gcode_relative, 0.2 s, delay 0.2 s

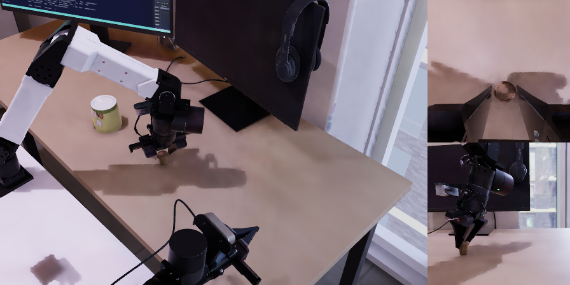R 301 -235 32, 12 32 -94, 93 -38 -1, 35. Camera -254 -951 862, 54 52 -66, 69 -72 -1

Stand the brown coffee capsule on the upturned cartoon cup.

G91 G1 X0.6 Y-0.3 Z0.3 A0.1 B0.1 C0.2 S15.6
